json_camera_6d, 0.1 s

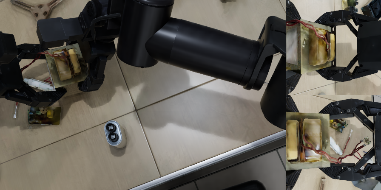R -152 -56 931, -41 39 82, -33 -90 27, 94. L -187 -46 919, 70 -4 72, 32 91 -27, 90. Camera 901, -16 -22 -96
{"right": {"position": [-0.152, -0.056, 0.931], "rotation": [-0.851, 0.165, -0.498, -0.332, -0.905, 0.268], "gripper": 0.094}, "left": {"position": [-0.187, -0.046, 0.919], "rotation": [0.639, -0.418, -0.645, 0.324, 0.908, -0.266], "gripper": 0.090}}

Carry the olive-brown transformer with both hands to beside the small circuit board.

{"right": {"position": [-0.153, -0.058, 0.931], "rotation": [-0.849, 0.169, -0.500, -0.334, -0.906, 0.261], "gripper": 0.103}, "left": {"position": [-0.188, -0.047, 0.920], "rotation": [0.638, -0.421, -0.644, 0.332, 0.906, -0.263], "gripper": 0.103}}
